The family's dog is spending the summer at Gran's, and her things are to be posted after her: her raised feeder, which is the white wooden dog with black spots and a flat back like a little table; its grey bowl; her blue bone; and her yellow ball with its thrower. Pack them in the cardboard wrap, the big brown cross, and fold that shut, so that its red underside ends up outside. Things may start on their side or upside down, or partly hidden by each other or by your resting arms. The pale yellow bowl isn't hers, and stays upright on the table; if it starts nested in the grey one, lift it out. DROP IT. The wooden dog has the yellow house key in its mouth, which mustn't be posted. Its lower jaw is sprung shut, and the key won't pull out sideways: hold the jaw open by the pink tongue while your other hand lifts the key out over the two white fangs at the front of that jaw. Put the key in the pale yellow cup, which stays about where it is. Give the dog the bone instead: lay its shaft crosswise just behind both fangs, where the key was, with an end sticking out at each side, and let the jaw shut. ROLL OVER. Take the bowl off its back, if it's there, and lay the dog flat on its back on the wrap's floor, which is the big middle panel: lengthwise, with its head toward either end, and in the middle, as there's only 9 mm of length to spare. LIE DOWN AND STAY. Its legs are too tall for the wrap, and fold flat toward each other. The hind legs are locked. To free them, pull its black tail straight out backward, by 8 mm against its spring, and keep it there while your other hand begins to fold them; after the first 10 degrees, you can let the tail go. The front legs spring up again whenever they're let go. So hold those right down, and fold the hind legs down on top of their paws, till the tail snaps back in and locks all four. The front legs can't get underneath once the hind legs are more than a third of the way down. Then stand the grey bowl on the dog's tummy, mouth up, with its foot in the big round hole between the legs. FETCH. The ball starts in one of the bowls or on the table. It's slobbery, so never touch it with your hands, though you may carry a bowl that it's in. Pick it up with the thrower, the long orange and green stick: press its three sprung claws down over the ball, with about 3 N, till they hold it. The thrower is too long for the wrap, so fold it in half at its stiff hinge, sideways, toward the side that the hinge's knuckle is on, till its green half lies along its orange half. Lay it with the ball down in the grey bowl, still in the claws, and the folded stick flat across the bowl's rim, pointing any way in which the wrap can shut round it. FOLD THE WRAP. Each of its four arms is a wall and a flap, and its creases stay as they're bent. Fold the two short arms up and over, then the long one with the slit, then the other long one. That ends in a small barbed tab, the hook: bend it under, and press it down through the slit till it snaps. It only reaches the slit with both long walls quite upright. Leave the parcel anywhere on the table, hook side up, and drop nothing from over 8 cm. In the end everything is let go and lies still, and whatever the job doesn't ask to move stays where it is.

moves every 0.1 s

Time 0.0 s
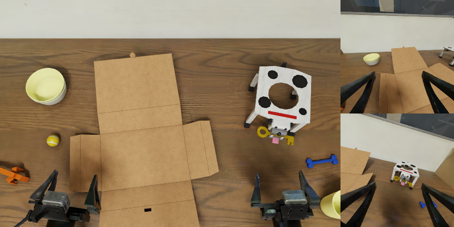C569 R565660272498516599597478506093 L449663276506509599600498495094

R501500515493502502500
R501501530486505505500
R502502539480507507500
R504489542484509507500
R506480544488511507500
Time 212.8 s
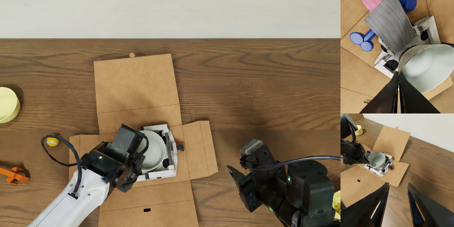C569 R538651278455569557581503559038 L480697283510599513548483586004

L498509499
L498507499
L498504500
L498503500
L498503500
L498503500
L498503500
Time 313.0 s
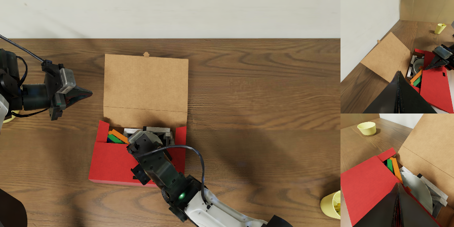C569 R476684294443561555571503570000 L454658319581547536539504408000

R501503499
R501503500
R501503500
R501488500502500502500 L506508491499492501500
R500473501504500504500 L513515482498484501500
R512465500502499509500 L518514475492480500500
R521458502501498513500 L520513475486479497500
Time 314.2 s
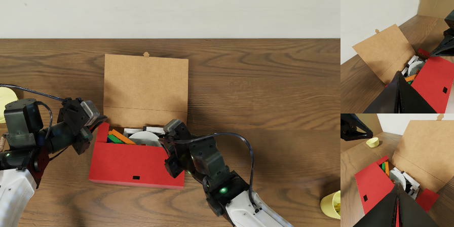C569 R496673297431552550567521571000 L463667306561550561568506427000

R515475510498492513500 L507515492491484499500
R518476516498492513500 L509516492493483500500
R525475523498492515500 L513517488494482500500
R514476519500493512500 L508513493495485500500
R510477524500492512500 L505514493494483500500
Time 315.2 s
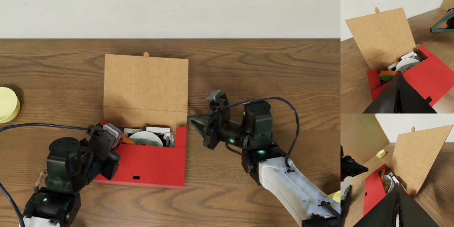C569 R514669311415538537552546572000 L472676296539557572587503451000

R516484543500493513500 L507515489497480501500
R512484532500495510500 L502511494498482501500
R509485532500494510500 L501512495498481501500
R509486537500494511500 L502513494498480501500
R514490545499494512500 L506517490498479501500
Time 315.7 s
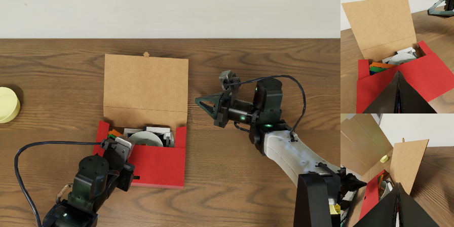C569 R521669327408527530540556572000 L478683289526561575594503465000

R511492533499496509500 L500511495499482500500
R507491534500495510500 L495510501500485500500
R505490539501494511500 L495511503501489500500
R507495547499494512500 L497515502500492501500
R507497533497496509500 L498515500499494501500
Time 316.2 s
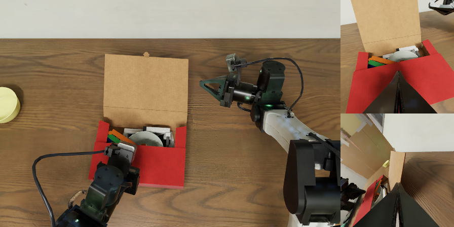C569 R524671340405517525530562572000 L478685288517561578597503477000

R503499532496496509500 L498515501499496501500
R499496533498496509500 L500514502499497501500
R498499535497496509500 L500515501499497501500
R498503529494497508500 L500514501499497501500
R498501523494497507500 L500512501
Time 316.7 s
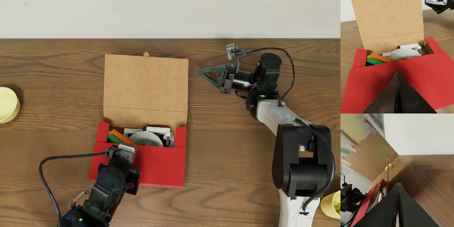C569 R524676352402507520519569570000 L477689289515561578598503479000

R496499517496498505500 L500509501
R493498514498499504500 L500507500
R493498512 L501506501
R493499511 L501506501
R491499511501499502500 L501506501
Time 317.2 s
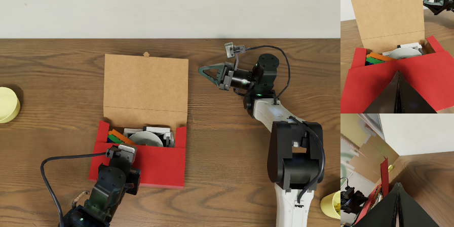C569 R524678355402504519515573567000 L477690289515561578598503479000

R489498511503499502500 L501505501
R489499511503500502500 L501505501
R491499509 L500504500
R494496509 L500503501
R496494509503501500500 L500503501
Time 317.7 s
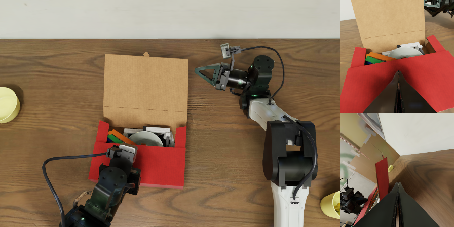C569 R522680356402502517513574566000 L477691289514561578598503480000

R496492509504501500500 L500503501
R496492509504501500500 L500503501
R496492509505501500500 L500503501
R496492509505501500500 L500503501
R497493508505501500500 L500502500
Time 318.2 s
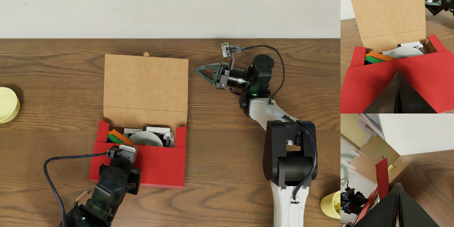C569 R522680356402502517513574566000 L477691289514562578598503480000

R497493508505501500500
R496493508505501500500
R496493508505501500500
R497493508505501500500
R497493508505501500500
R496493508505501500500
R496493508505501500500
R496494508505501500500
R497493508505501500500
R497493508505501500500
R496494508505501500500
R496493508505501500500
R486493508505501500500 L500503499499500501500
R475492508505502500500 L499506498498501501500
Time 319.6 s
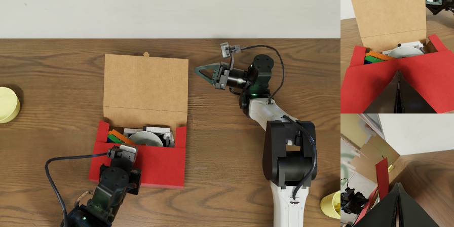C569 R520680356401502517513574566000 L477692289513562578598504481000

R467492509505502500500 L498508497497501501500
R463491510505503500500 L498511495496501502500
R472484507505504500500 L499511495496501502500
R481478504504505499500 L499510495497501502500
R489470499504505498500 L498510495496501502500
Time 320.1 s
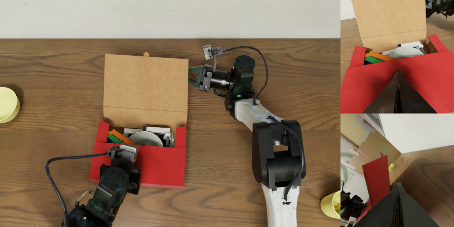C569 R509682353401504515512577563000 L478692289513561578598504481000

R492459494506505497500 L497510495496501502500
R493446491514503495500 L498510495496501502500
R493442489520501493500 L498510495496501502500
R494447488524500490500 L498510495496501502500
R493450485526498489500 L498510495496501502500
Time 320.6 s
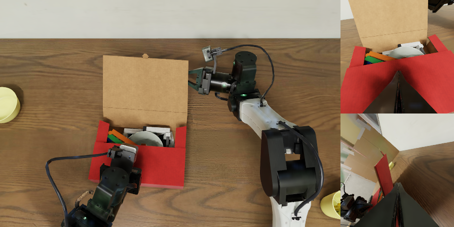C569 R508674347402514516521576561000 L478692289513561578598504481000

R491448481530495488500 L498510495496501501500
R489448478533492488500 L498510495496501501500
R489450476536490487500 L498510495497501501500
R488452475537488486500 L499510495497501502500
R488454474537487486500 L499510494497501502500
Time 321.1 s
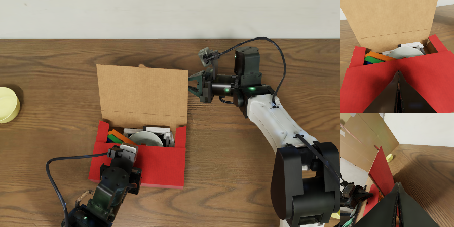C569 R508666336405529511528560575000 L478692289513561578598504481000

R487454476538487486500 L498510494496501502500
R487456478538486488500 L498510495496501502500
R488458478537485489500 L498510495496501501500
R488461487531488494500 L498510495496501501500
R489462489529489495500 L499510494496501502500
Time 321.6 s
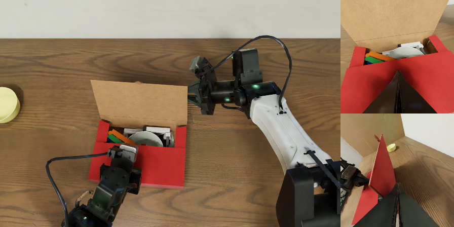C569 R506662326409542507524536590000 L478692289513561578598504481000

R490466487525490495500 L499510494497501502500
R490468486522490495500 L498509495497501502500
R491469490519492497500 L498510495496501501500
R491471492517493498500 L498510495496501501500
R491473492516493498500 L498510494496501502500
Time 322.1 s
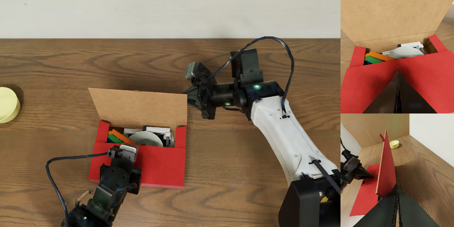C569 R506659321412547506518521596000 L478692289513561578598504481000

R491474491515494498500 L499510494497501502500
R491474491515494498500 L498509495497501502500
R492475490514494497500 L498510495496501501500
R493478490513494497500 L498510495496501501500
R494480494512495498500 L499510494496501502500
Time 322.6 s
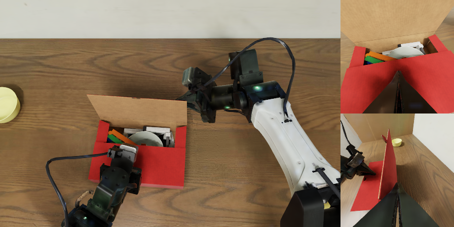C569 R505657318414551505513512598000 L478692289513561578598504481000

R494480496511496499500 L499510494496501502500
R493480498509497500500 L498510495497501502500
R493480498508497501500 L498509495497501501500
R493480498507498501500 L498510495496501502500
R493480498507498501500 L498510494496501502500
R493480498507498501500 L499509495496501501500
R493480498507498501500 L499509495497501501500
R494481498507498501500 L499509495497501501500
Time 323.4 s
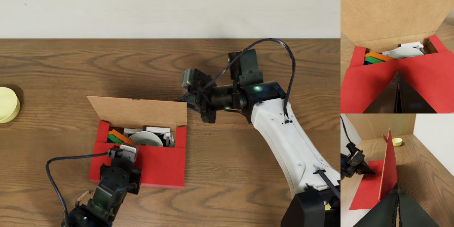C569 R505656317415552506511508599000 L478692289513561578598504481000

R494481498507498501500 L498510494496501502500
R495483499506498501500 L498510494496501502500
R496487500505499501500 L498510495496501501500
R497489501504499501500 L498509495497501501500
R497489501504499501500 L499510494496501502500
R497489501504499501500 L499510494496501502500
R497489501504499501500 L498510495496501502500
R497489501504499501500 L498509495497501501500
R497489501504499501500 L498509495497501501500
R497489501504499501500 L499510494496501502500
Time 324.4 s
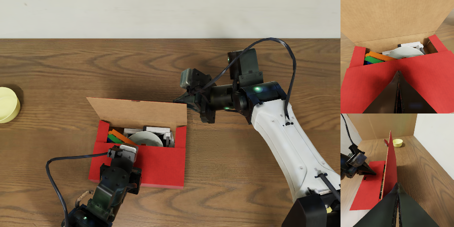C569 R504655316415552506511506599000 L478692289513561578598504481000

R497489501504499501500 L499510494496501502500
R498491501503499501500 L498510495496501501500
R499493502 L498509495497501501500
R500495503 L498510494496501502500
R499495503 L499510494496501502500
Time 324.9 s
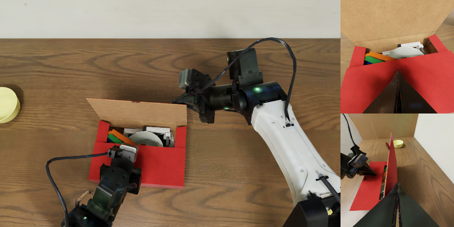C569 R503653316414551506509504599000 L478692289513561578598504481000

R500496503 L498510495496501502500
R500496503 L498509495497501501500
R500496503 L498509495497501501500
R500496503 L499510494496501502500
R500496503 L499510494496501502500
R500497502 L498510495496501501500
R501499502 L498509495497501501500
L498510494496501501500
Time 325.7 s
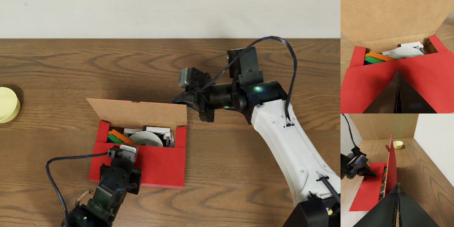C569 R503652316414551507509502600000 L478692289513561578598504481000

L499510494496501502500
L499510494496501502500
R501502501 L498510495496501502500
R501502501 L498509495497501501500
R501502501 L498509495497501501500
R501502501 L499510494496501502500
R501502501 L499510494496501502500
R501502501 L498510495496501501500
R501502501 L498509495497501501500
R501502501 L498510494496501502500
R501502501 L500493496498501501500
R501502501 L500476498499501500500
R501502501 L502453503503500499500
L506433511509499496500
L511412522515498493500
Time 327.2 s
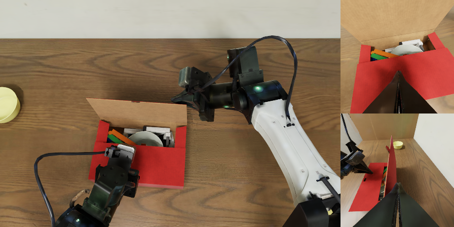C569 R503651316414550507509502600000 L476685286511566574598506481000

R500502500 L509427520515497494500
L507429519514496495500
L505429520514495496500
L507413528518493494500
L505430522515495495500
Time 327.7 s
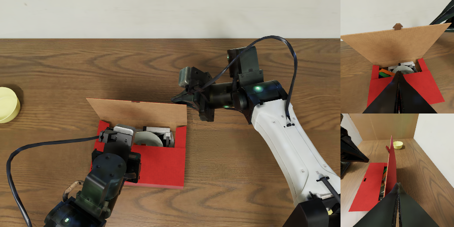C569 R503651316414550507509502600000 L479660295510554584599504485000

L505439527516493496500
L507444534518491496500
L507450533519491496500
L503459524516492496500
L500471515512494498500
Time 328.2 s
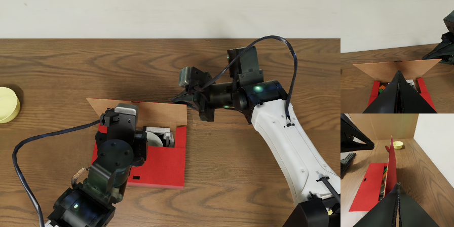C569 R503651316414550507509502600000 L482649305505540591600503493000

L500474513511495498500
L501474512511496497500
L501476511511496498500
L501479510510496499500
L500483507507497500500
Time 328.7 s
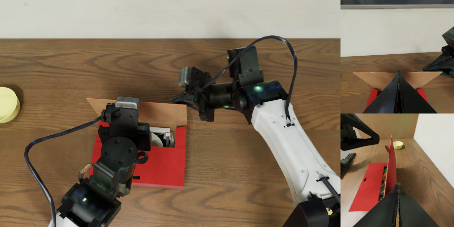C569 R503651316414550507509502600000 L483645311501530595600500499000

L499486504505498500500
L499485502505499500500
L499485502505499500500
L499486501504499500500
L500487501503500500500
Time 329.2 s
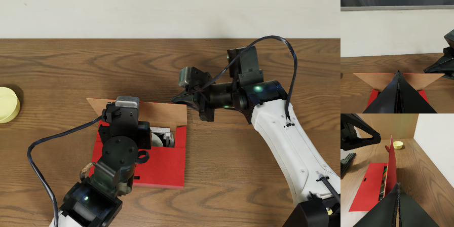C569 R503651316414550507509502600000 L483645312500529596600501500000

L500487501503500500500
L500487501503500500500
L500487501504500500500
L500487501504500500500
L500487501503500500500
L500487501503500500500
L500487501503500500500
L500487501503500500500
L500487501503500500500
L501487513503500500500
L501486525504500500500
L503485534504501499500
L501482536505501498500
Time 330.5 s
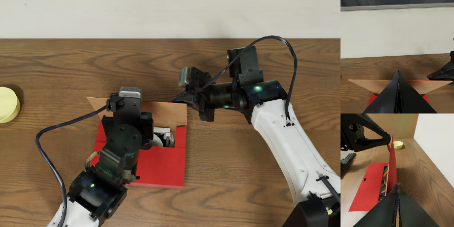C569 R503652316414550507509502600000 L483645318498529596600502502000

L501484526504501498500
L502490515503502499500
L501496507503502499500
L501498503503502499500
L500501499502502499500
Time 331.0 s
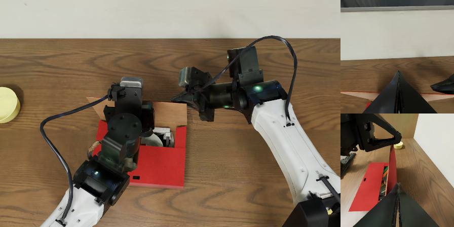C569 R503652316414550507509502600000 L484645323498527596600501502000

L499505496
L499505495
L500501496
L500500497
L501499497503502499500
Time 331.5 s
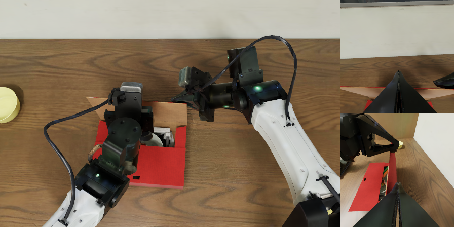C569 R503652316414550507509502600000 L483649322498527596600501502000

L501499497
L501501497
L500504497
L500504497
L500504497
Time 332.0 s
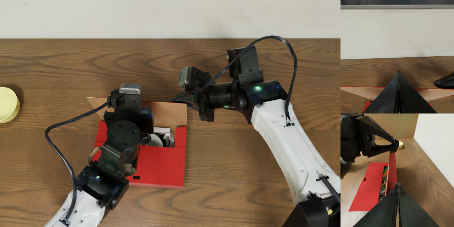C569 R503652316414550507509502600000 L483649322499525597600500502000

L501504497
L501504497
L500504497
L500504497
L500504497
L501504497
L501504497
L500504497
L500504497
L500504497
L501504497
L501504497
L500504497
L500504497
L500504497
L501504497
L501504497
R500485501 L499493495501501500500
R500470502 L497483492503501498500
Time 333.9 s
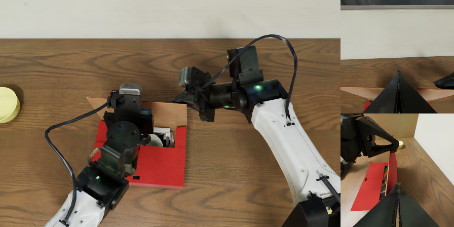C569 R503652316414551506509504600000 L483649322499525597600500501000

R498457505 L494472489505502497500
R495451508504500501500 L492462487507503496500
R485466506502499500500 L486465478505509497500
R476483503500499499500 L478476471502514500500
R476496500 L480485475501514501500
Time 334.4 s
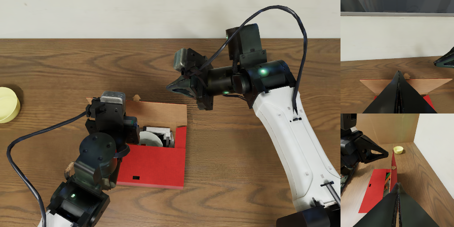C569 R500637317414550505508504600000 L478642315503524597600498497000

R477500500498499497500 L485486474501517501500
R479498503498500496500 L485490470500520502500
R483497503500501496500 L488490473500518502500
R481498502500501496500 L490485471501520501500
R480497502500501496500 L489488469500523502500
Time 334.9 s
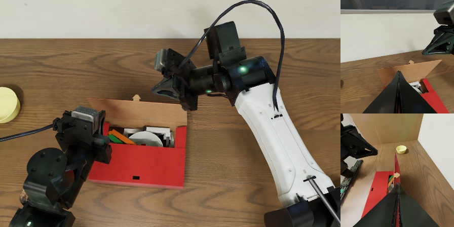C569 R491638316415553499505510599000 L468641304518528594598500481000

R482497503500501497500 L490489472501520502500
R480499502499501497540 L494487470502522502500
R480500502498501496540 L495489469501522502500
R480499502499501496539 L493487471503521502500
R486499503500501497517 L501480479506518501500
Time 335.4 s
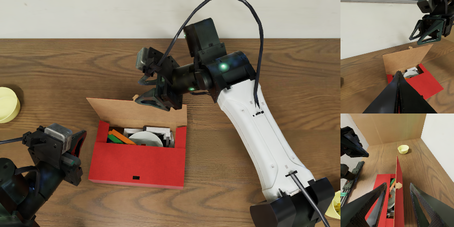C569 R483638315417555495504514599048 L458644292533537587594499465000

R490504503499501498508 L508477488508514501500
R492508502497501498500 L509476493508510501500
R493507502497501498500 L506476496508506501500
R494508501497501499500 L503477498507504501500
R496506501498501500500 L501477498507503501500
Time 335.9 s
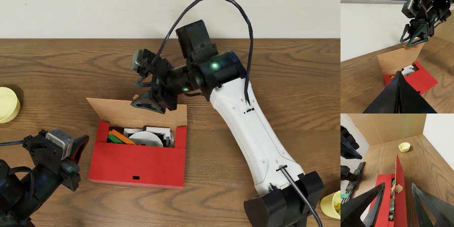C569 R480642316418556492505520598055 L460644289542536583589499455000

R498506500497500500500 L501477499507502500500
R498507499 L500477499507502500500
R498509499497500500500 L500477499507502500500
R498509499497500500500 L500477499507501500500
R498510498496500500500 L500477499507501500500
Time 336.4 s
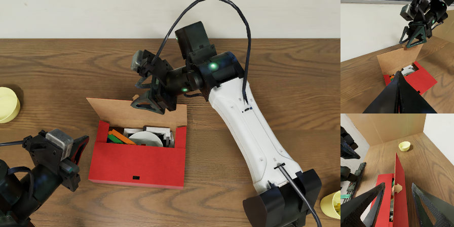C569 R480643316418556491505523597055 L460644289543536583589499454000

R498510498496500500500 L500477499507501501500
R498509499496499500500 L500478500507501500500
R498508499 L500478500507501500500
R498505500 L500478500506501500500
L500478500506501500500
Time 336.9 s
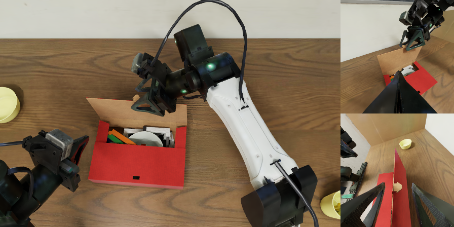C569 R480647315418556488505528596055 L460644289543536583589499454000

R499496500 L500478500507501500500
R499496500 L500478500507501500500
R499497500 L500478500506501501500
R499497500 L500478500506501500500
R499497500 L500478500507501501500
R499497500 L500478500507501500500
R499497500 L500478500507501500500
R499497500 L500478500506501500500
R499497500 L500478500506501500500
R499497500 L500478500507501501500
R499497500 L500478500507501500500
R499497500 L500478500507501500500
R499497500 L500478500506501500500
R499497500 L500478500506501500500
R499497501 L500478500507501500500
R500500500500500500500 L500500500500500500500
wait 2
L500498500
L500497500
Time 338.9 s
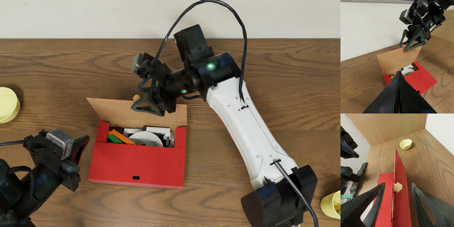C569 R480647315418556488505528596055 L460645289543537583589499454000

L500497500
L500498500
L500499500
L500500500500500500500
hold
hold
hold
L500498500
L500498500
L500498500
L499498500
L499498500
L500498500
L500498500
L500498500
L500498500
L500498500
L500498500
hold
hold
hold
hold
L500498500
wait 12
R500500500500500500495
R500500500500500500495
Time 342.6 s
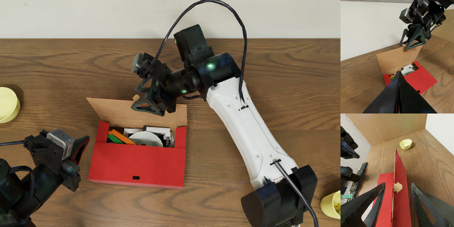C569 R480647315418556488505528596052 L460645289543537582589499454000

R500500500500500500495
R500500500500500500495
R500500500500500500495
R500500500500500500495
R500500500500500500495
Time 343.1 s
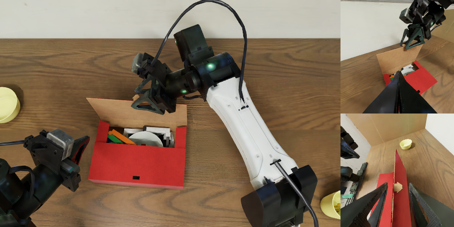C569 R480647315418556488505528596043 L460645289543537582589499454000

R500500500500500500495
R500500500500500500495
R500500500500500500495
R500500500500500500495
R500500500500500500495
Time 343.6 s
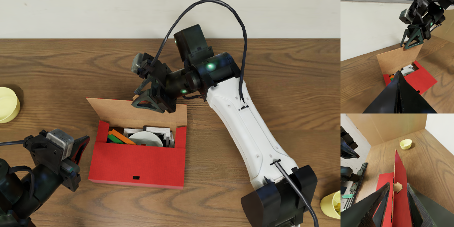C569 R480647315418556488505528596034 L460645289543537582589499454000

R500500500500500500495
R500500500500500500495
R500500500500500500495
R500500500500500500495
R500500500500500500495
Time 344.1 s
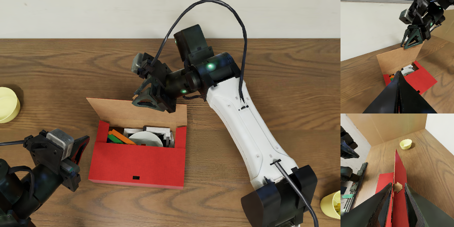C569 R480647315418556488505528596025 L460645289543537583589499454000

R500500500500500500495
R500500500500500500495
hold
hold
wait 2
R500498499501500500495
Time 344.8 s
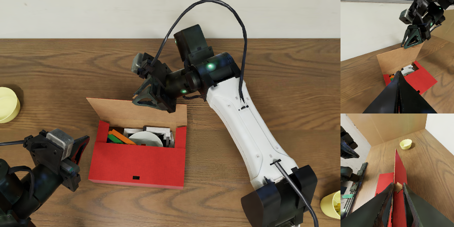C569 R480647315418556488505528596019 L460645289543537583589499454000

R500497498501500500495
R500496497502500500495
R499494496502500500495
R499493496502500500495
R500492495503500500509
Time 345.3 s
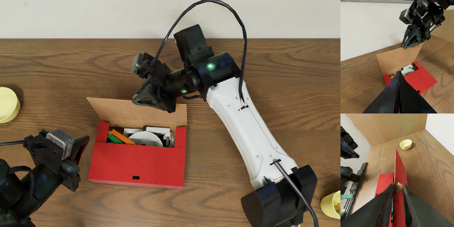C569 R480647315418556488505528596018 L460645289543537583589499454000

R499492494503500500500
R499491494503500500500
R499491494
R499491494
R500491494
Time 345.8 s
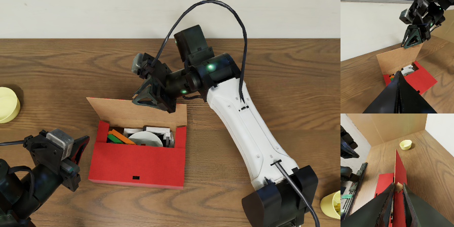C569 R480647315418555488505527596018 L460645289543537583589499454000

R500491494
R499491494
R499491494
R499491495
R499491495
R500491495
R499491495
R499491495
R500491495
R499491495
R499491495
R499491495
R499489495
R500488495
R500486496
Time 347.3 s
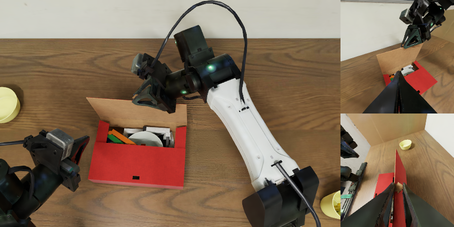C569 R480647315418556489505527596018 L460645289543537583589499454000

R500485496
R499484498
R499484498
R498484499
R498485499502500502500
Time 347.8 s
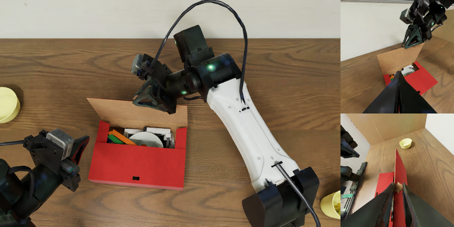C569 R480646315419557489506528596018 L460645289543537583589499454000

R498487498502500502500
R498489498502499502500
R498489498502499502500
R498489498502499502500
R498489498502499502500
R498489498502499502500
R498489498502499502500
R498489498502500502500
R498489498502499502500
R498489498
R498489498
R498489498
R498489498502500502500
R498489498502500502500
R498489497
R499490497
R499490497
R499490497
R499490497
